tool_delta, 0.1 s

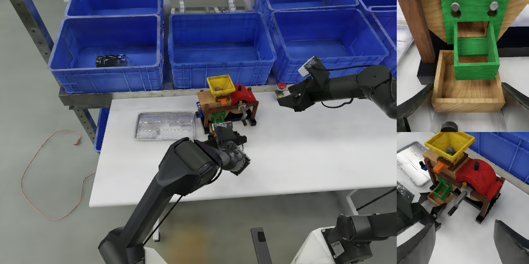R 264 482 526, -59 64 50, 65 0 76, 59. L 80 714 563, -16 48 86, 98 1 18, 61. Camera 733, 0 78 63, 100 0 0

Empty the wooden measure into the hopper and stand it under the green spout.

R500500500500500500501 L499506501497499500489
